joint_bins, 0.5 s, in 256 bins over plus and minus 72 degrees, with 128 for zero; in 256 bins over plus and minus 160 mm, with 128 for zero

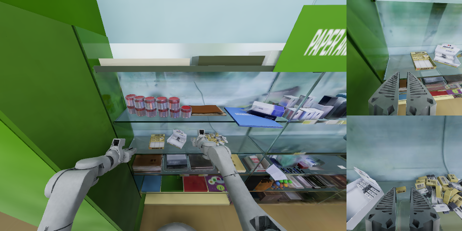R joints -47 -4 -11 -109 19 -53 -22, 684 -169 42, 83 -1 -56, -2 -100 -1, 50. L joints 71 11 -16 -144 -9 70 -15, 527 300 98, 80 -8 -59, -10 -99 0, 25. Base. Camera 59 25 638, 87 0 -50, -1 -100 0

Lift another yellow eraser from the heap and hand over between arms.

133 116 128 127 132 118 142 110 128 128 128 128 128 128 128 52 128 128 128
